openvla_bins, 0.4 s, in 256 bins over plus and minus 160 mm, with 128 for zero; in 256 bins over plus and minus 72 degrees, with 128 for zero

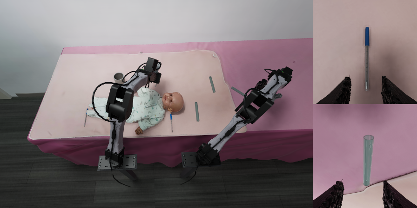R 605 -76 1014, 0 14 99, -66 75 -10, 43. L -7 -179 1084, 21 -13 97, 95 28 -17, 35. Camera 941, 0 -51 -86

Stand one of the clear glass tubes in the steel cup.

124 131 165 129 128 128 83 136 116 153 124 126 128 93
